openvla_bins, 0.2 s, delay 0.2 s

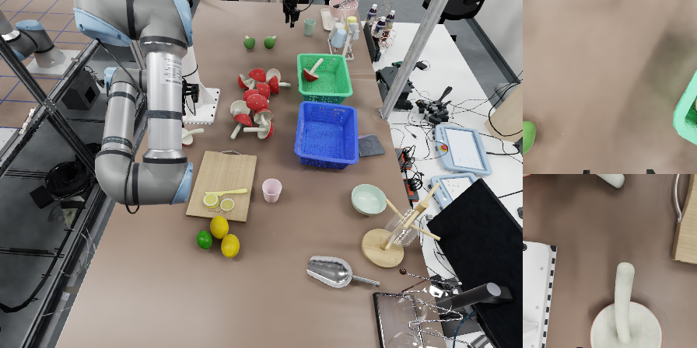R -346 -236 1239, -1 58 82, 4 82 -58, 74. L 154 -818 1523, -1 58 82, 44 74 -52, 52. Camera 1011, 1 -58 -82

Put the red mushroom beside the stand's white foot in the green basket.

136 130 131 128 128 128 152 128 128 128 128 128 128 150
